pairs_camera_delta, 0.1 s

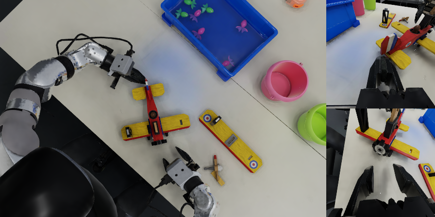R 24 134 850, -50 -59 64, 74 -67 -5, 45. L -60 -81 886, 83 42 36, -40 91 -14, 0. Camera 905, 0 -13 -99

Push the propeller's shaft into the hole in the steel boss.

R: position x=+31 y=+4 z=-2 rotation rx=-6.8 ry=+4.5 rz=-6.7 grip=-6 | L: position x=+0 y=+0 z=+0 rotation rx=+0.0 ry=+0.1 rz=+0.0
